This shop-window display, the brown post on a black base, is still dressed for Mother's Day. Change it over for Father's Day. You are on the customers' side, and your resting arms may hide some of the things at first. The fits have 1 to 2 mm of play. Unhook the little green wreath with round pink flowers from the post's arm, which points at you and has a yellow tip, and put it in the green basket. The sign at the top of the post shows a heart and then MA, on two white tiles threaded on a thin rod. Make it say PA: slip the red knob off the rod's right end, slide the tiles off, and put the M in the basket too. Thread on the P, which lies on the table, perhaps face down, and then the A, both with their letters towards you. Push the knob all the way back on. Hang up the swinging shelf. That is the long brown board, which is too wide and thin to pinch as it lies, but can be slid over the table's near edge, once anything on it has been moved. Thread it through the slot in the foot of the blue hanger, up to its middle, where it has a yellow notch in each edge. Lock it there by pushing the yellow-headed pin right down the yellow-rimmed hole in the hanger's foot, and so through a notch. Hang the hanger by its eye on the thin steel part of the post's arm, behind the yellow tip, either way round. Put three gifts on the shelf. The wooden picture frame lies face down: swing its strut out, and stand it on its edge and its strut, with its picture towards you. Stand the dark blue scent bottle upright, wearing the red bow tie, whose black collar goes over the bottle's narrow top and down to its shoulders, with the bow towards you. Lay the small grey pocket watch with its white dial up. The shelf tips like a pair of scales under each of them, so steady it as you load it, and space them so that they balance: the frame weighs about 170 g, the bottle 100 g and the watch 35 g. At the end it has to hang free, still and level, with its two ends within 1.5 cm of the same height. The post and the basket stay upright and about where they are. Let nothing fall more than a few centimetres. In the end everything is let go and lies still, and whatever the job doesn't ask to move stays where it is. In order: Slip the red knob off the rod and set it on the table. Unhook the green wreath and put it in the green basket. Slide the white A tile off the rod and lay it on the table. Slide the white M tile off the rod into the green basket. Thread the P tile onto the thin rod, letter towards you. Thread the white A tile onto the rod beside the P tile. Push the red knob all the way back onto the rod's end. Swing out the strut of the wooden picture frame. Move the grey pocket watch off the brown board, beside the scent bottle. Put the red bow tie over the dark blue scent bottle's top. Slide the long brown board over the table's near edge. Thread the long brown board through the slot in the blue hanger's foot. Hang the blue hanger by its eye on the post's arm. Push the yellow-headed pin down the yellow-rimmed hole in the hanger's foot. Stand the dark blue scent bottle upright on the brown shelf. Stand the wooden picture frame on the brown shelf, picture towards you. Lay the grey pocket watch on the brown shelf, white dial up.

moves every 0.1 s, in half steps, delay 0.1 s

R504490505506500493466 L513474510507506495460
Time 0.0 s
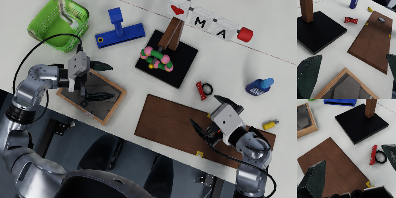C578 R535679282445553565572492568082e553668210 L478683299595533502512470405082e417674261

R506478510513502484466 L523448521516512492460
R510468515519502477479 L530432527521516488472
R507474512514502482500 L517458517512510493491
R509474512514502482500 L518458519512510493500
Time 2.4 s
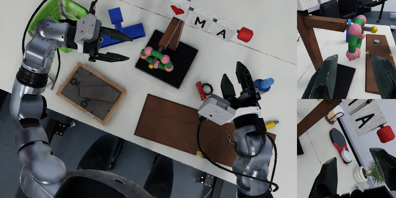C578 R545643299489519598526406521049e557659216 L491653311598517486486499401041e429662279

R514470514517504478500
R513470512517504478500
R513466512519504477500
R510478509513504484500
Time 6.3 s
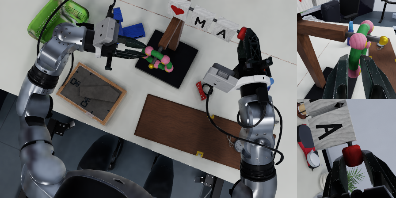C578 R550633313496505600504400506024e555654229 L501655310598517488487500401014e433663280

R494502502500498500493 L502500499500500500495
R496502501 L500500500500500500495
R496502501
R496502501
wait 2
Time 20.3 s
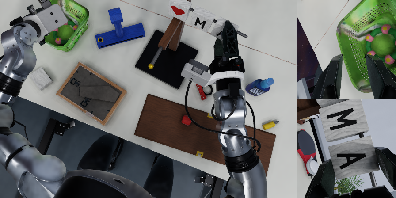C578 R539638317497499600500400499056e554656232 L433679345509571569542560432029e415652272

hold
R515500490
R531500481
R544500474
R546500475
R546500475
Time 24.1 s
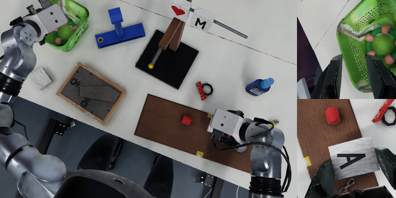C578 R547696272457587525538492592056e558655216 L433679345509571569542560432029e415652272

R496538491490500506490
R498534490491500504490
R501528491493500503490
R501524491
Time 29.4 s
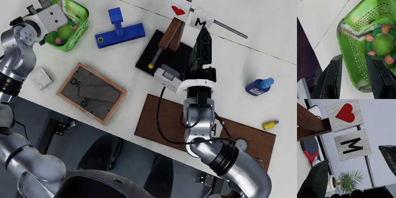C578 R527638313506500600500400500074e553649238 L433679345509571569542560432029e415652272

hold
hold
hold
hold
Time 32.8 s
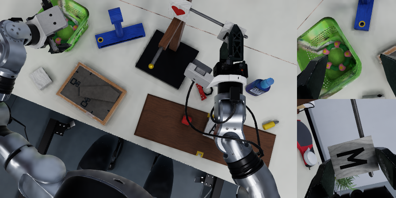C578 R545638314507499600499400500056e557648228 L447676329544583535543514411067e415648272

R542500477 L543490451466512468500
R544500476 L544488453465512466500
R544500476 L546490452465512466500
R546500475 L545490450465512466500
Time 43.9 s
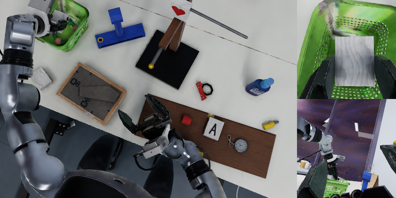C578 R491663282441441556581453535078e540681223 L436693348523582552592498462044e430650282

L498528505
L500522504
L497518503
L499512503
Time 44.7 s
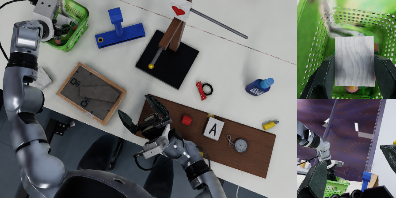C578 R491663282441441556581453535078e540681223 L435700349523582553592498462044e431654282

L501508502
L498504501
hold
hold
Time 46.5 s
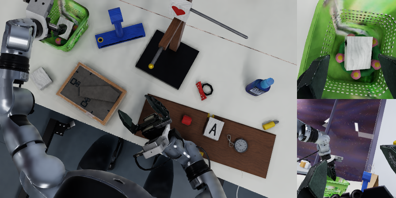C578 R491663282441441556581453535078e540681223 L433691346520582553592503461063e425651280

L502468461497534514500
L501482463497542519500
L499488464497544520500
L491490467498542522500
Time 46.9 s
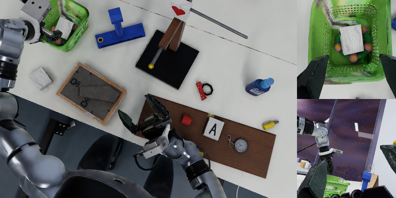C578 R491663282441441556581453535078e540681223 L432685339523585547582509444065e419646276

L491492467498542522500
L491494467497542520500
L489494466497542520500
L488496468499542520500
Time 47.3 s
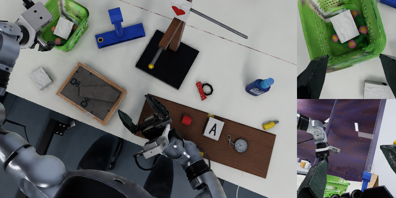C578 R491663282441441556581453535078e540681223 L430684332523590538562517423065e415643271

L488496470499542520500
L489498472499542520500
L489498472497542520500
L485500472497542520500
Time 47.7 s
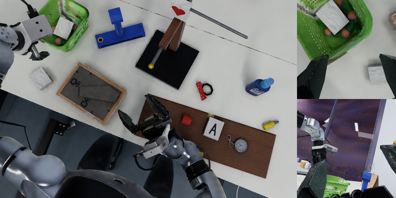C578 R491663282441441556581453535078e540681223 L428684326521593531538521410065e412640267

L485502472497542520500
L485504474499542520500
L488504475499542520500
L486506475499542520500
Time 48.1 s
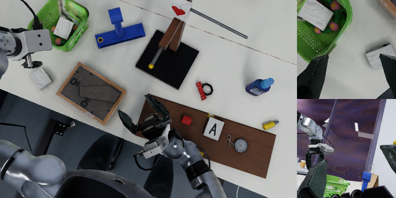C578 R491663282441441556581453535078e540681223 L425685321517595525515522404065e411638264

L486508475497542520500
L486510475497542520500
L487510477497542520500
L487514477499542520500
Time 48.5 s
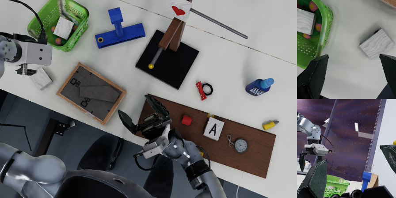C578 R491663282441441556581453535078e540681223 L423687316510598518484520403065e410637262

L488516479499542520500
L488518479499540520500
L490518480498540522500
L490522480498540522500
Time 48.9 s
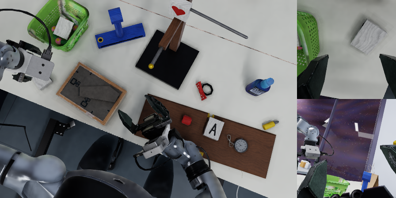C578 R491663282441441556581453535078e540681223 L421691311503599515458515410065e409636261

L491524482498542522500
L490526487499538520500
L491522488498534518500
L493520492500526515500
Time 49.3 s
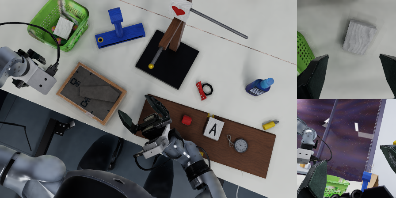C578 R491663282441441556581453535078e540681223 L420695308495599514437507423065e409636261

L498518494499522513500
L499516496500518511500
L499516496499516509500
L498516494499516509500
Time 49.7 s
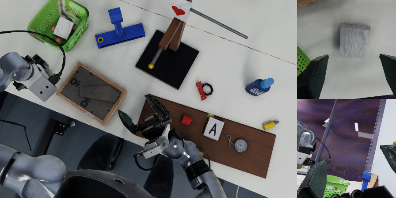C578 R491663282441441556581453535078e540681223 L420698307490598514427502431065e409636261

L499516496499514509500
L499510498500510504500
L498506501
hold
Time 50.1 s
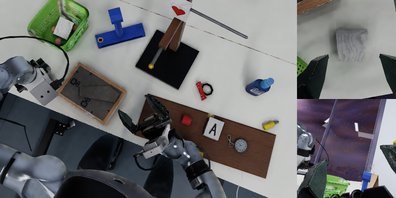C578 R491663282441441556581453535078e540681223 L420700306488598515422500437065e409637261

L497500503
L497500503
L495500504
L497498503
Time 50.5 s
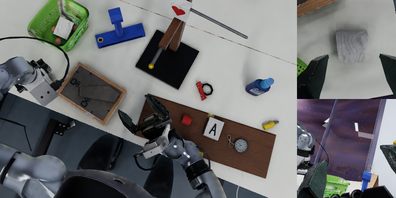C578 R491663282441441556581453535078e540681223 L420700306488598514422499437065e409637261

L499498503
hold
hold
hold
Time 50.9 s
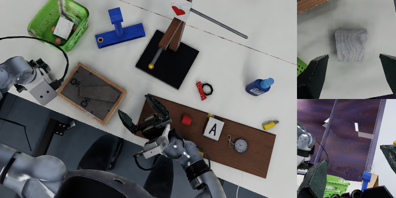C578 R491663282441441556581453535078e540681223 L420700306488598514423500437065e409637261

L498514505
L497526508500502500500
L494532511
L492528507
L493524505499502503500
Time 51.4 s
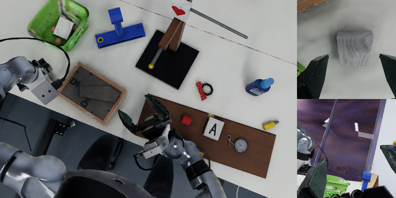C578 R491663282441441556581453535078e540681223 L420704308488598515422500437065e409640263

L493520505
L493518503
L494518502501502502500
L494514502501502502492
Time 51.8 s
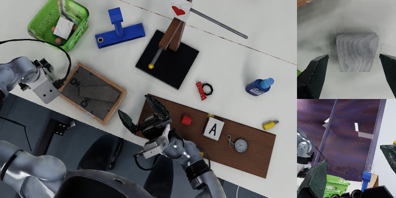C578 R491663282441441556581453535078e540681223 L419707308488598515421500438065e410642264

L496514501500502500492
L496510500498500501484
L497506499498500501484
L499502498498500501484
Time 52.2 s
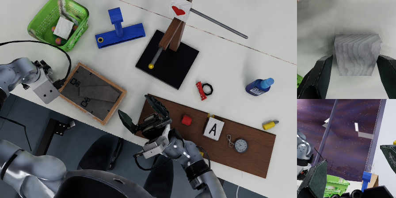C578 R491663282441441556581453535078e540681223 L419709309488598516421500438050e410643264

L499502498500500500484
L499502498500500500484
L499502498500500500492
L499502498498500501492
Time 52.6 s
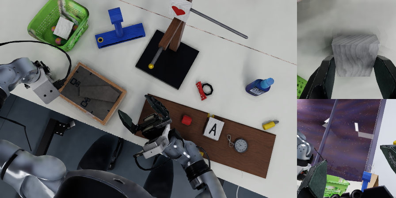C578 R491663282441441556581453535078e540681223 L419709309488598515421500438044e410643265

L499500498500500500492
L499500498
hold
hold
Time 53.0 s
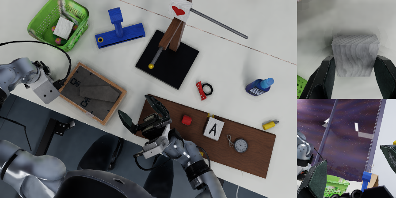C578 R491663282441441556581453535078e540681223 L419709309488598516421500438044e410643264

hold
R503502497509500490500 L505472496497500499490
R507506495520502479500 L512442493496500495490
R507508495518502480500 L516442496497500493490
R509508496519502477500 L543456489493502481490
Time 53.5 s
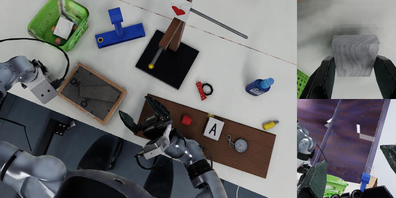C578 R491664281437442551577444531078e541680224 L419703308488598514422500438044e410641264

R511508496521502477500 L565468481485502474490
R510508498519502477500 L566470483487502473490
R510508498519502477500 L570470481484502470490
R512508497521504477500 L577470476483504468490
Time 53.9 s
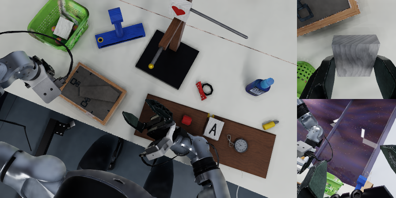C578 R492665280430445545569432524078e542679225 L428699304501600505422503438044e410639263

R510508498520504479500 L570472481486502469490
R510508498520504479500 L571472479486502469490
R513508499523502476500 L579470476483502468490
R513508501519502477500 L574470480486502469490
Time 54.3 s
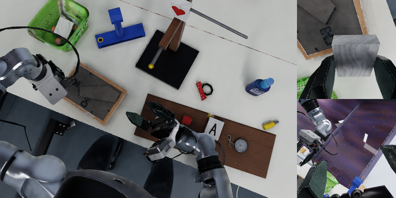C578 R493667279424449540560421514078e543678226 L439695300517598494423510437044e410640264

R513508501519504477500 L574470480486502469490
R515508500521504477500 L577468478482502466490
R513506501520504479500 L572468480486502469490
R513506501522504479500 L571466479486502469490
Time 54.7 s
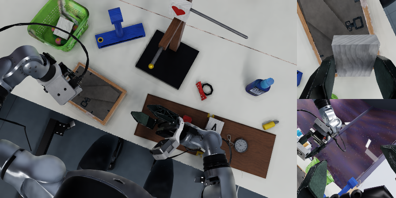C578 R495668278418455535549413503078e544676227 L450691296533593484425516436044e411641266

R513508501523504476500 L577464476485502467490
R514506503520504479500 L569468479486502471490
R512506504522504479500 L570466477484502470490
R512504504524504478500 L576464474483502468490
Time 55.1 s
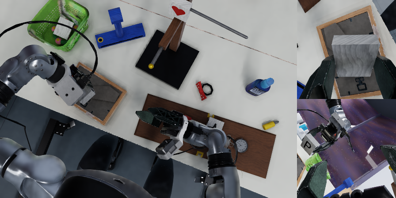C578 R497670278413462531538408493078e546674227 L460687292546585475427520434044e412643267

R512502504522504479500 L571466479486502469490
R512502502522504479500 L571464479486502469490
R512502502524504478500 L574460475484502465490
R510502503522504480500 L568464477486502469490
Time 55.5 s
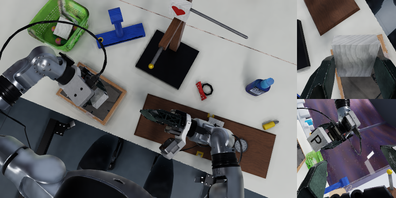C578 R498672278409469528527405483078e547673228 L470684288557575468430524432044e413645269

R510500503522504480500 L567462478486502469490
R510500503522504479500 L567464478486502471490
R510498503522504479500 L564462477486502471490
R507496502516502487500 L542470486492502480490
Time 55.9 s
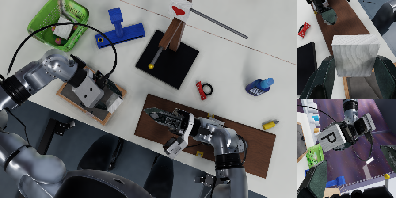C578 R499673278406479526513405471078e549671227 L482679284569560460435528430044e415649272

R505496502513502490500 L536474488493502481490
R506496504513502490500 L536474488493502483490
R506494504513502490500 L536474488493502481490
R506494504512502491500 L531476490496502484490
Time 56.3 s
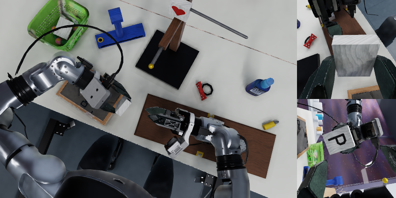C578 R499674277405482525509406466078e549670227 L487677282573554458437529428044e417650273

R506494504510502492500 L527476492497502486490
R506494504508504493500 L524478490497502486490
R506494504509504494500 L524478490497502486490
R506494504509504494500 L524478490497502486490
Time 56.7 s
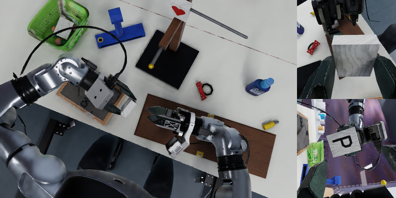C578 R500674277404485525504408462078e550669226 L490676281576548457439530427044e418652274

R506496504509502494500 L522480491497502488490
R506496504507502495500 L517482493499502492490
R506496504 L511484496500502494490
R506494504 L507484497502504493490
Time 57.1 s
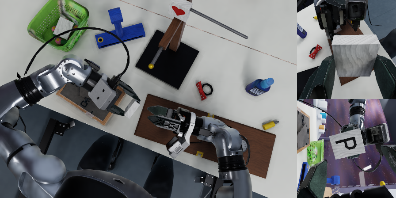C578 R500674277404487525502409460078e550669226 L492675280577546456440530426044e419653274

R504494505 L507484497502504493490
R504494505 L507484497502504493490
R503494503 L506486498
R503496501 L506488498
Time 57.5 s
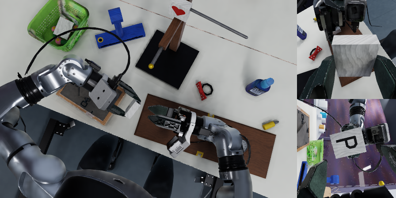C578 R500674278404487525501409459078e550669226 L493674280577544455440531427044e419653275

L504492499
L502494499
hold
hold
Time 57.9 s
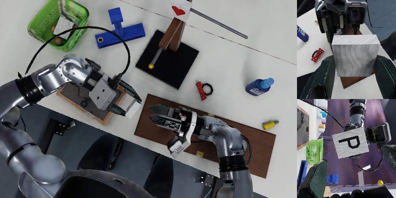C578 R500674278404487525501409458078e550669226 L493673280578543455440533427044e419653275

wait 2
R483498505
R469496508
R464494508501500504500
R468494506
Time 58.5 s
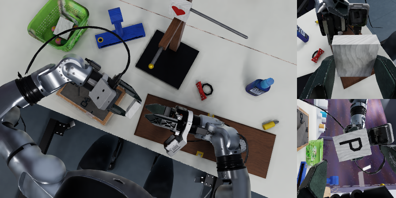C578 R497673279404487526501409458078e549670227 L493673280578543455440533427044e419653275

R474494506
R476496505
R480496504
R479496502
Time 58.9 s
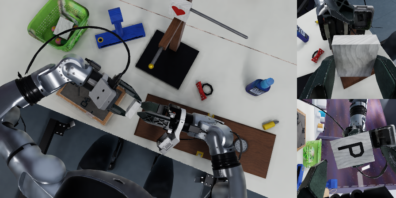C578 R493672280404486526501410457078e548671228 L493673280578543455440533427044e419653275

R481498501
R481498501499498503492
R484498502499498503492
R489498500501498502484
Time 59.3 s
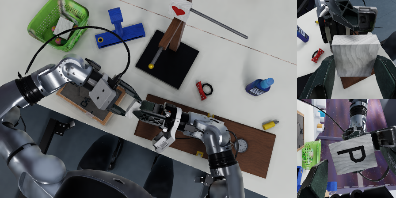C578 R490672281405486526502410457071e547672229 L493673280578543455440533427044e419653275

R494500500500498500484
R496502500500498500484
R495502498498498501484
R497502497498498501484
